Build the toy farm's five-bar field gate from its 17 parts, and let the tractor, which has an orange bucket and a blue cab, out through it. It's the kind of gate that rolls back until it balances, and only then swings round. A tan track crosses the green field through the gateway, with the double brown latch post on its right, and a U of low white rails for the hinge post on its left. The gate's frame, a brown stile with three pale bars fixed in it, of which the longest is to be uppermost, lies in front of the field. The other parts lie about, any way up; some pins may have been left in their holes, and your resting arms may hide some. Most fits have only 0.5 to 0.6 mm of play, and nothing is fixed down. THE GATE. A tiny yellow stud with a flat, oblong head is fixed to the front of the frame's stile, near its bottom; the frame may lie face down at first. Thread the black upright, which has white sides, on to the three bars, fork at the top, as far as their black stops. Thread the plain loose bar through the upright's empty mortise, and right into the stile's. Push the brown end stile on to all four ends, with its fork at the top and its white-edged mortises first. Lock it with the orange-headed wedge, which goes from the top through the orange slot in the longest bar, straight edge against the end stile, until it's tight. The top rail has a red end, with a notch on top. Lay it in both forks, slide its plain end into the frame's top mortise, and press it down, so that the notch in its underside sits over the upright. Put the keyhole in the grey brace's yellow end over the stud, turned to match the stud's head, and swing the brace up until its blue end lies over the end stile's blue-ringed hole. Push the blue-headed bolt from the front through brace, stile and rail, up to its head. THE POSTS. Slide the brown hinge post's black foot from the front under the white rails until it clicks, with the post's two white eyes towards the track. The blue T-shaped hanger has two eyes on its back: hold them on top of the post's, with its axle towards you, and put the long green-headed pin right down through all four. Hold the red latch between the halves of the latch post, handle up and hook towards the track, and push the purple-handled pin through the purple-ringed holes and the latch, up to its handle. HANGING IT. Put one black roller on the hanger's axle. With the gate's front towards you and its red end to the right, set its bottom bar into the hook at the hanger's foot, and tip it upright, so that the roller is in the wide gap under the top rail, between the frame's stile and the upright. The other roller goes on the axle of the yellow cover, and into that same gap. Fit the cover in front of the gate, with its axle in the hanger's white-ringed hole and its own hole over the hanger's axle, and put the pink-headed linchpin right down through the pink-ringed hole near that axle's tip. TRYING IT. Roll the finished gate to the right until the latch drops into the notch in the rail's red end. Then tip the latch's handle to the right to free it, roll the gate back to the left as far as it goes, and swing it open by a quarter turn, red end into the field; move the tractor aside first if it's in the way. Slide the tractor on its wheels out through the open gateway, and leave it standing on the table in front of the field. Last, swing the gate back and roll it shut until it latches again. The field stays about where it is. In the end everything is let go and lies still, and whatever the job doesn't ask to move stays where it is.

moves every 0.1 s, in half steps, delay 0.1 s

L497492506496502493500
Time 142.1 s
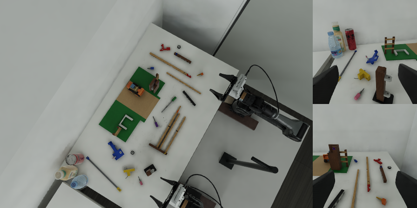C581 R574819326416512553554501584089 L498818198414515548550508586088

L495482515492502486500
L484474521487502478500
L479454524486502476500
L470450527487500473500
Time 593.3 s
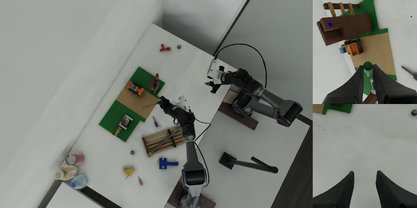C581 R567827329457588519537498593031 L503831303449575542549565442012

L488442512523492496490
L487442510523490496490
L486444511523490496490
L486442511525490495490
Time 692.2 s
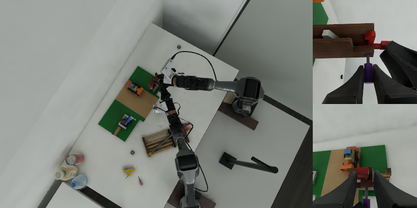C581 R499824330432568528553520582021 L504832325467500595500400501012

L493500504
L492500502
L495498503
hold
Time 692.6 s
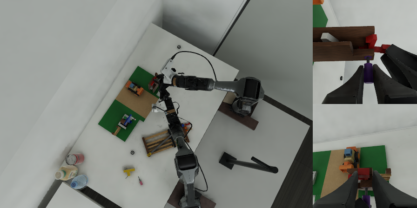C581 R499824330432568528553520582020 L503832326467500595500400500012

hold
hold
hold
R500502500499500498511 L500500500
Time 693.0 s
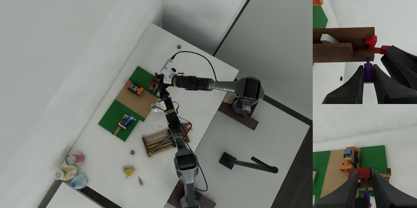C581 R499824330432568528553520582020 L503832326467500595500400500012

R500502500500500500511 L497500502
R500500500500500500506 L495500503
L490500503
L491500505
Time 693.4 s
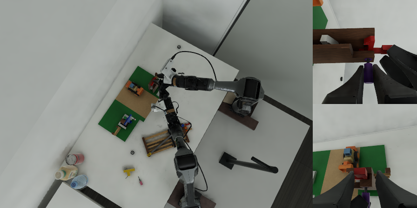C581 R499824330432568528554519582030 L502832327467501595500400501012

L491500505
R502490499 L491500505
R504482500499500498500 L493500504
R504478500 L495500503
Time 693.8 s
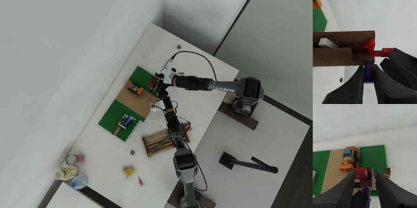C581 R499824330433568528554519582030 L501832328467500595500400501012

R503476498
R503478498
R502478499
R502478499
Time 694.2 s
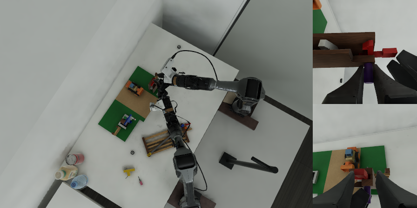C581 R500820330433569528554519582030 L501832328467501595500400501012

R502478499
R502484499
R500490500
R499494498
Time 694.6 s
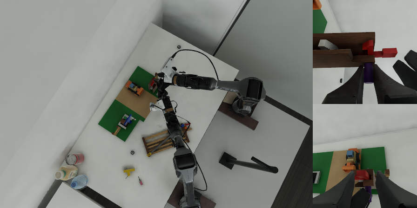C581 R500818330433569528554519582030 L501832328467501595500400501012

R499496498
hold
hold
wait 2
L497500499
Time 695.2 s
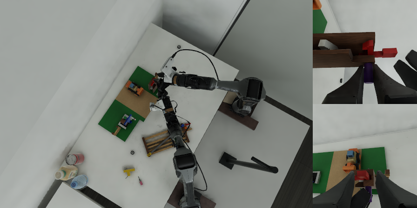C581 R500818330433569528554519582030 L501832328467501595500400501012

L496500500
hold
hold
L496500500500498500515
L497500502500498500515
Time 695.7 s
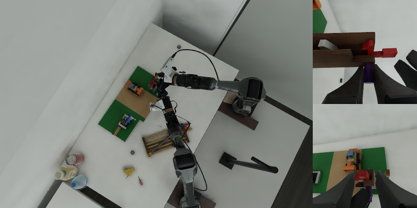C581 R500817330433569528554519582030 L501832328468501595500400501013

L498500501500500500512
L508490502
L507492500
L507492500
L516490491
L520490483
L523490480504500502500
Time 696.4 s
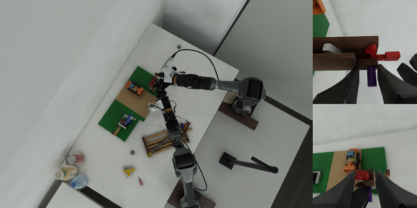C581 R500817330433569528554519582030 L499834327467502594500400502026

L526486480
L527486482
L529480483506502503500
L533474485506502503500
